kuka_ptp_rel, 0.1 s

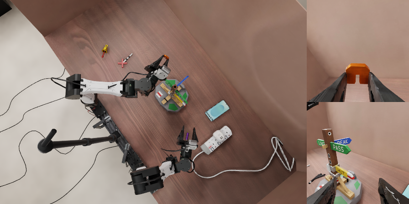R joints -20 90 24 75 -67 12, 350 -210 219, 68 73 5, 73 -68 -8, 50. L joints -36 87 69 18 -58 23, 432 128 378, 92 39 -1, 36 -85 -39, 27. Camera 181 -132 1406, 8 12 -99, 81 -58 0

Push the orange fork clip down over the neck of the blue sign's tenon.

R: GRIP(49.8)
L: PTP_REL {A1 -1.79, A2 0.20, A3 -1.70, A4 2.36, A5 -0.44, A6 -2.05}
L: GRIP(16.5)
